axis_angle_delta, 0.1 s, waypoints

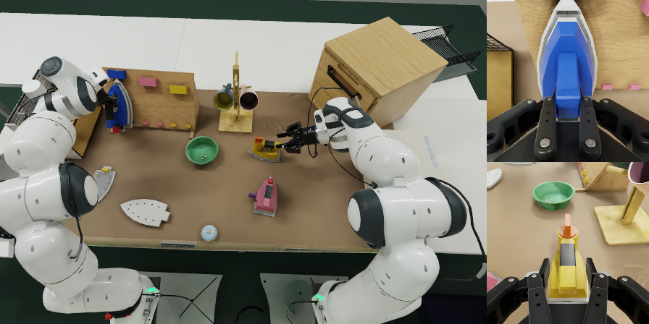R 582 -161 116, 10 85 -52, 99 -12 0, 49. L 704 549 172, 38 -2 -92, -4 -100 1, 25. Camera -28 -24 1046, 48 1 -88, 3 -100 1

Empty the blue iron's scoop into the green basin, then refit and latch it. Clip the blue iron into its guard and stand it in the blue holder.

right position: 0.0 0.0 0.1; rotation: -0.82 0.19 -0.53 0.5; gripper: 5.0
left position: 1.2 0.0 0.9; rotation: -0.01 -1.00 0.01 5.5; gripper: 0.0
